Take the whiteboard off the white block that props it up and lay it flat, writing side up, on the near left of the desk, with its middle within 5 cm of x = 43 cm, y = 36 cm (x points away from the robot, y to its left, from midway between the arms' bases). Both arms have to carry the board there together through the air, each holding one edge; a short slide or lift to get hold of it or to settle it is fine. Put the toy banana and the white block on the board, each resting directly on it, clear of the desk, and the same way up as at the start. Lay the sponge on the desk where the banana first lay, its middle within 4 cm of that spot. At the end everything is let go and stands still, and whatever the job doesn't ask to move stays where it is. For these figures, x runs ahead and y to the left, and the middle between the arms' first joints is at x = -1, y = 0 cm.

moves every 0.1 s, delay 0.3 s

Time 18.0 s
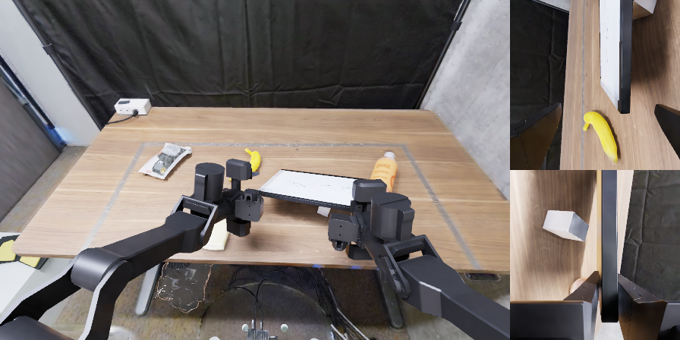C547 R560624335504547588497412547009 L501625349559544568497585448086

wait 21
L502503503
L509510510502499499500
L517518518504498498500
L521524520505498497500
L520523517505499497500
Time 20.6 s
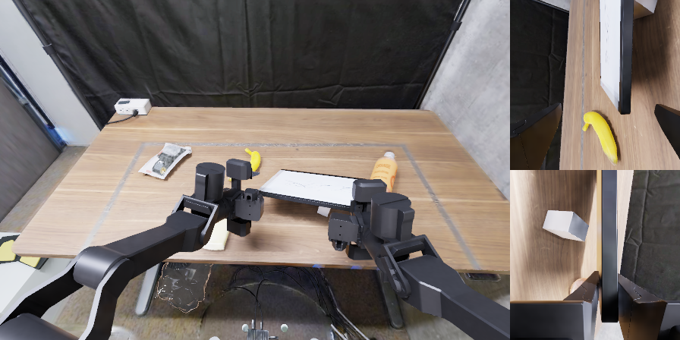C547 R560624335504547588497412547009 L502627351559543568498586448086

L514516510503499498500
L506506504
hold
hold
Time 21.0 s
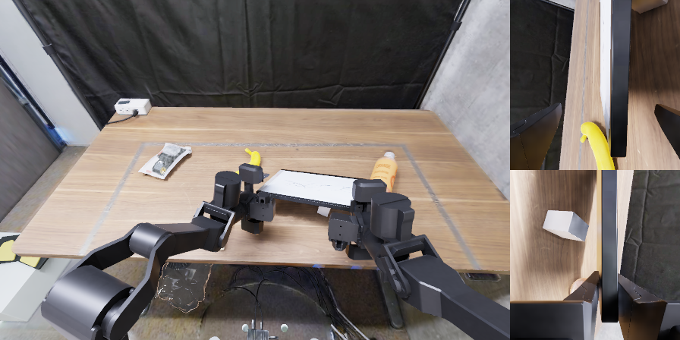C547 R560624335504547588497412547009 L510636357559536572502589454086

hold
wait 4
L500501500500500500460
L500500500500501500460
L500500499500500500460
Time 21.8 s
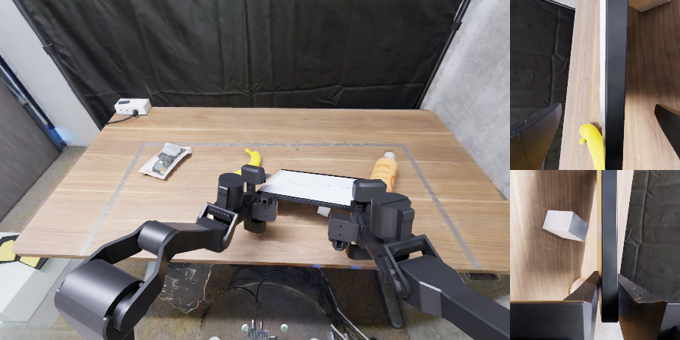C547 R560624335504547588497412547009 L510636358558536573503589454086

L500500499500500500460
L501501499500500500472
L500500500500500500486
L500501500500500500492
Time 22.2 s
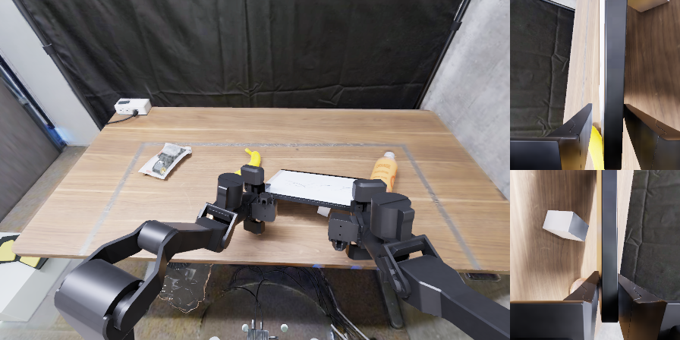C547 R560624335504547588497412547009 L510636357559536572502589454021

L500500500500500500492
L499500500500500500492
R492478499 L492479499
R486456499 L485457498
R473450498501498501492 L471451496500496501492
R465458498501496501492 L462458493500493502492
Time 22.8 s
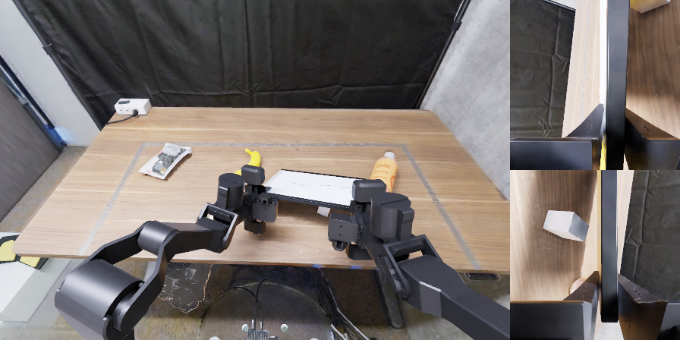C547 R559622335504548588497412548009 L509634357559537572503588453008

R460464498500494501492 L456465491500491502492
R459463498500494501492 L455466491500491502492
R459463498500494502492 L455466491500491503492
R458464498500494502492 L454466491500491503492
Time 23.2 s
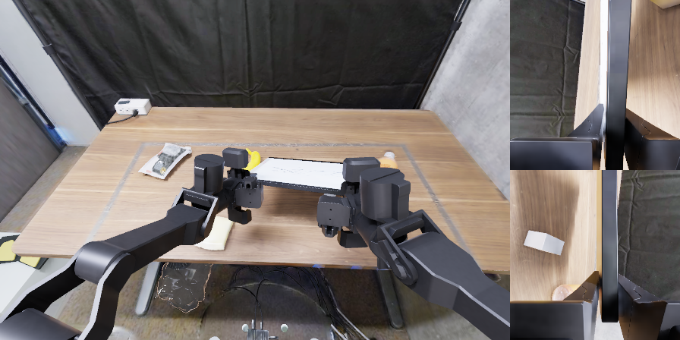C547 R547604335500547588495412547009 L496616355553537576505588454008

R470480499500495502492 L467481493500494502492
R480496499500497501492 L480496496500496502492
R487505500500498501492 L486504498500497502492
R487504500501498501492 L486503498500497502492
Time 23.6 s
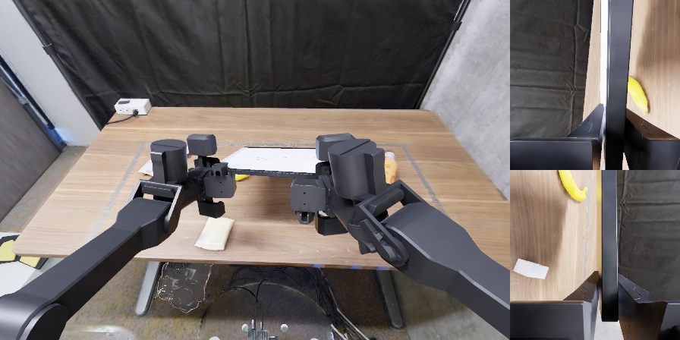C547 R533593335492547588493412547009 L480604352543538582507589454008

R487505500501498502492 L485503497500497502492
R486505499500498502492 L485503497501497502492
R486505499500498502492 L485503497501498502492
R489503499 L488502498500498501492
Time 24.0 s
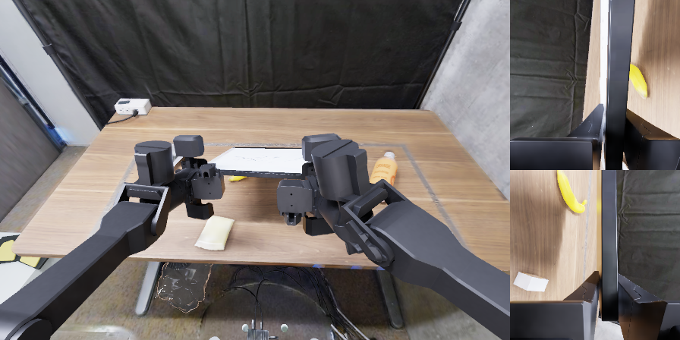C547 R527594335489547588493412546009 L474605351539540583507589454008

R489503500501498501492 L488502499500498501492
R488504500500497501492 L486504498500497502492
R486504499500497502492 L485503497500497502492
R486503499501498502492 L485504497500497502492
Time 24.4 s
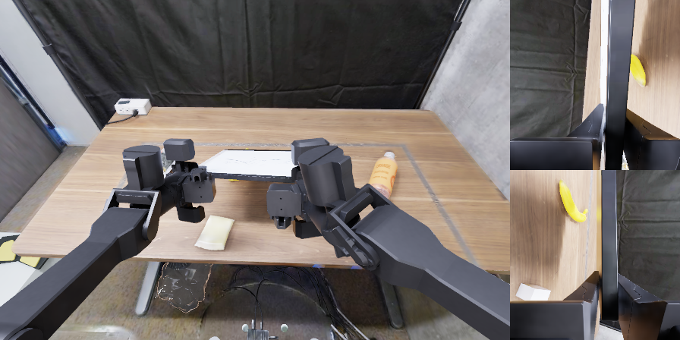C547 R522596335486546587494411546009 L469606349536540584507589455008

R486504499501498502492 L484503498501497502492
R486505499500497502492 L485504498500497502492
R486504499500497502492 L485503498500497502492
R489503500 L488502498501498502492
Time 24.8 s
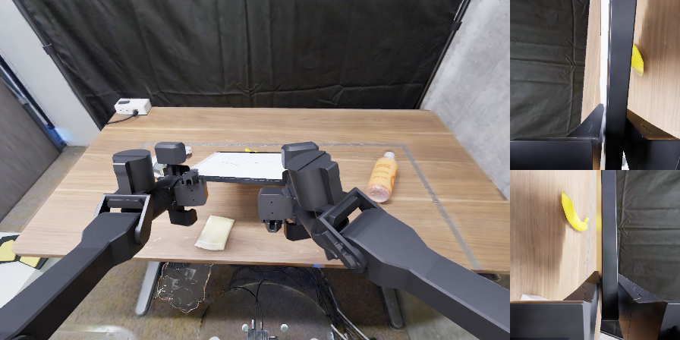C547 R517598334482546587494411545009 L463607348532541586506589455008

R489504500 L487503498501497502492
R488503500501498501492 L486503498500497502492
R486503500501498502492 L485503498500497502492
R485504499500498502492 L485503498500497502492
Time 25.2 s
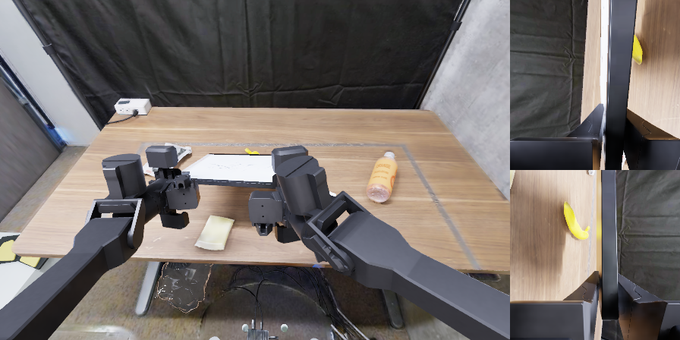C547 R511600334478546586494411545009 L457609347527541587506590456008

R486504499500498501492 L484503497500497502492
R487503500501498502492 L485503497500497502492
R486504500501498502492 L485504497500497502492
R488503499 L488503498
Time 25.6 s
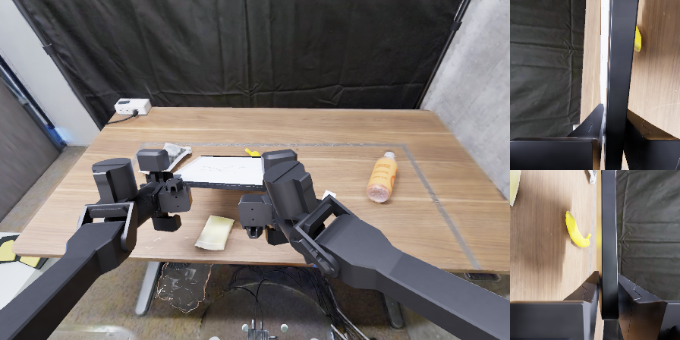C547 R506602334475545586495411545009 L451610346523542588505590456008

R489503500500498501492 L488502498501498501492
R488503500 L487502498501497502492
R486504500500498502492 L485504498500497502492
R486504500 L485502498500497502492
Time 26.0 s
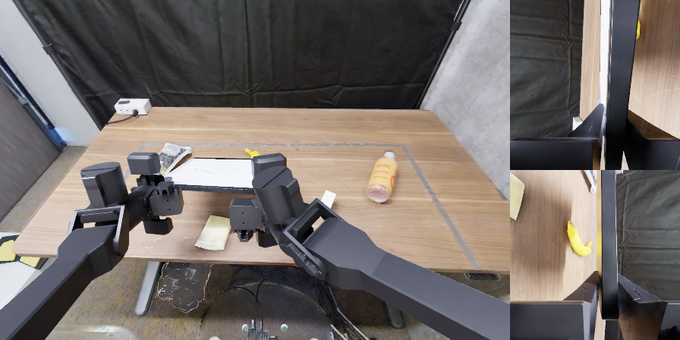C547 R501604334472544585495411544009 L446611345520542589505590456008

R486504499501498502492 L484503498500497502492
R486504499501497502492 L485503498501497502492
R486504500 L484503497501497502492
R489503500 L487503498500497502492
